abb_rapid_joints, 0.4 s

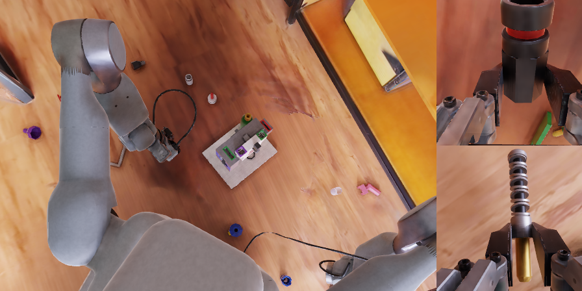R joints 27 62 -159 109 -127 35 -26, 218 -495 130, 17 -43 -89, -94 -35 -1, 18. L joints -39 -60 151 -113 -42 13 -17, 297 291 150, 20 -8 -98, -92 34 -22, 31. Camera 122 3 1427, 19 10 -98, 46 -89 0
T_ROB_R: MoveAbsJ [27.0,61.6,-159.3,109.2,-127.0,34.8,-26.1], vmax, fine, tool0;
T_ROB_R: g_MoveTo 17.7;
T_ROB_L: MoveAbsJ [-38.9,-59.7,150.7,-112.9,-41.6,13.4,-17.4], vmax, fine, tool0;
T_ROB_L: g_MoveTo 30.8;

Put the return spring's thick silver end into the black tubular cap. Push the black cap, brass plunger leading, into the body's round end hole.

T_ROB_R: MoveAbsJ [39.2,69.6,-162.8,123.8,-132.8,34.1,-26.8], vmax, fine, tool0;
T_ROB_R: g_MoveTo 0.0;
T_ROB_L: MoveAbsJ [-52.3,-51.4,154.5,-118.5,-26.7,2.3,-18.5], vmax, fine, tool0;
T_ROB_L: g_MoveTo 0.0;
